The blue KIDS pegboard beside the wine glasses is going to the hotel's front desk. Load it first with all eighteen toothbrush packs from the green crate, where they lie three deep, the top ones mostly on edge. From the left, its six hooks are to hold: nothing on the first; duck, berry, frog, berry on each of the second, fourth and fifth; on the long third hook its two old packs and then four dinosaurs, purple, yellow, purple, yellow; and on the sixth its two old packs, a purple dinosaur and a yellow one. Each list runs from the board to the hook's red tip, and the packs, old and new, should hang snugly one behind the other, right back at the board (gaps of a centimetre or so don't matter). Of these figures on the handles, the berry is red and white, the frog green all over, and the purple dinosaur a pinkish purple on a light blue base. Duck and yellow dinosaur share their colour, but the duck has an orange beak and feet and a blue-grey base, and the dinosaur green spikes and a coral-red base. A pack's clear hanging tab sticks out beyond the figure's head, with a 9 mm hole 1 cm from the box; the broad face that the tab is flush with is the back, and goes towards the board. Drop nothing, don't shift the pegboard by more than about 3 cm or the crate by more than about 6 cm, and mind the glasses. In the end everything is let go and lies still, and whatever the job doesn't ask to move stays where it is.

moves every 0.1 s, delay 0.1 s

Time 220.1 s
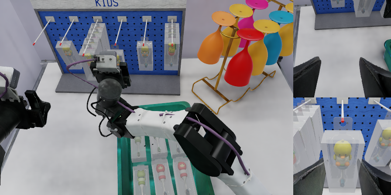C550 R470624403509480598600501491048 L420618357514526596599499486067

R500501503
R500504503
R500505503
R500505503
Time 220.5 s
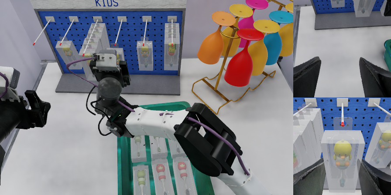C550 R470623403509480598600501491048 L420618357514526596599499486067

R500506503
R500507503
R500507502
R501506502
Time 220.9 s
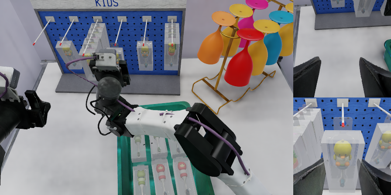C550 R470623403509480598600500491048 L420618357514526596599499486067

R501505502
R501504502
R500504501
R500503500
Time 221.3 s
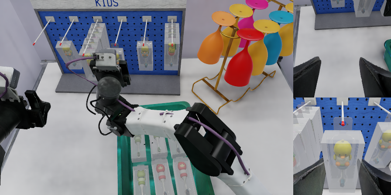C550 R470625403509481598600499491048 L420618357514526596599499486067

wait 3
R500499502
R500498505
R500499506
R500499505
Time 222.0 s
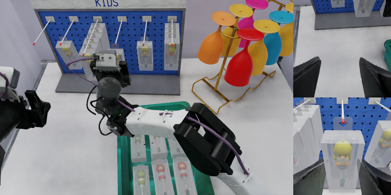C550 R470625404509481598600500491048 L420618357514526596599499486067

R500499504
R499500502
R498499501
R498499501
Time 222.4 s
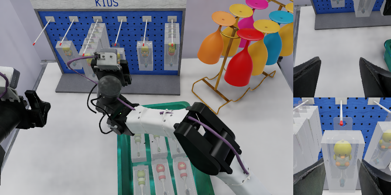C550 R470625405510481598600500490048 L420618357514526596599499486067

R498499501
hold
hold
hold
hold
